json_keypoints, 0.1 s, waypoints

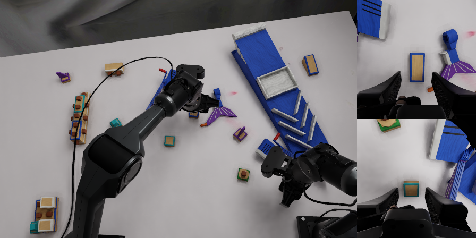R 139 -239 41, 0 1 -100, 79 -61 0, 48. L 401 2 52, 25 -6 -97, -23 -97 0, 54. Camera -4 -1 843, 42 6 -91, -8 -99 -10
{"right": {"points": [138.9, -240.0, 161.0, 112.5, -218.2, 41.2, 166.0, -259.6, 40.9]}, "left": {"points": [371.6, 8.6, 168.5, 392.8, -34.2, 52.4, 410.1, 37.4, 52.5]}}

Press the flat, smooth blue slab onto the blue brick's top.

{"right": {"points": [138.7, -238.6, 160.7, 112.2, -218.5, 40.5, 165.5, -260.1, 40.8]}, "left": {"points": [375.5, 5.8, 154.2, 396.7, -36.9, 38.2, 413.9, 34.4, 38.3]}}
